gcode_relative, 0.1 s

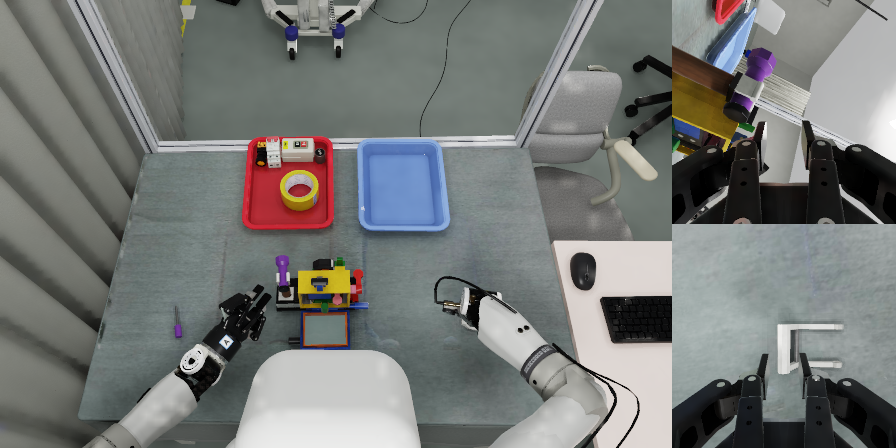R 429 -347 67, 25 -9 -96, -17 -98 5, 30. L 431 146 183, 82 -56 3, 24 40 89, 31. Camera -14 -23 1292, 49 0 -87, 1 -100 0

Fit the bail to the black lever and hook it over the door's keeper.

T1 G91 G1 X0.0 Y0.0 Z0.0 A0.0 B0.0 C0.0 S29.3
T2 G91 G1 X-2.9 Y14.1 Z-9.6 A-4.3 B3.9 C4.5 S32.1
